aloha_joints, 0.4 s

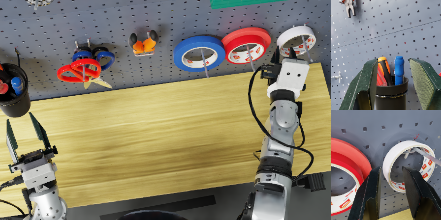R joints -55 -21 -16 55 9 -3 6, 486 -237 217, 99 -8 -13, -8 -100 0, 24. L joints 4 47 -12 -26 -10 -14 52, 271 260 323, 84 33 43, 45 -87 -21, 35. Camera 92 -8 1060, 28 2 -96, 6 -100 0
[0.078, 0.826, -0.210, -0.456, -0.175, -0.244, 0.914, 0.43, -0.955, -0.365, -0.278, 0.964, 0.162, -0.044, 0.103, 0.29]

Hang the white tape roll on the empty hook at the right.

[0.078, 0.826, -0.210, -0.456, -0.175, -0.244, 0.914, 0.43, -0.962, -0.369, -0.277, 0.967, 0.162, -0.042, 0.107, 0.29]
